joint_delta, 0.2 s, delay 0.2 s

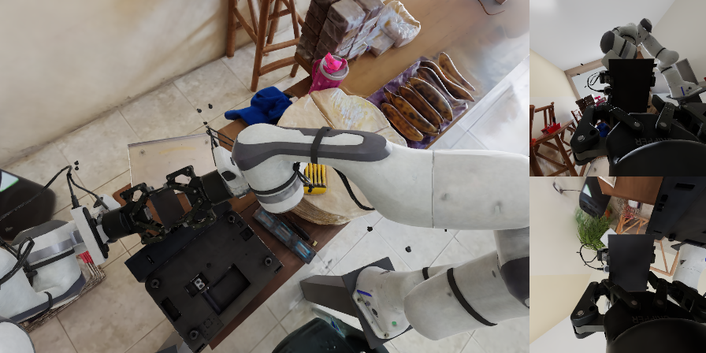R joints 3 15 44 -120 98 143 -156, 401 189 294, -3 94 -35, -91 -18 -39, 78. L joints 5 23 5 -138 -85 67 5, 415 177 264, -3 -95 31, -90 -11 -42, 88. Camera 224 100 914, 28 -25 -93, -32 -93 15

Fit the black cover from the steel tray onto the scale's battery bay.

R502501502500503504490486 L502500503501506501501501
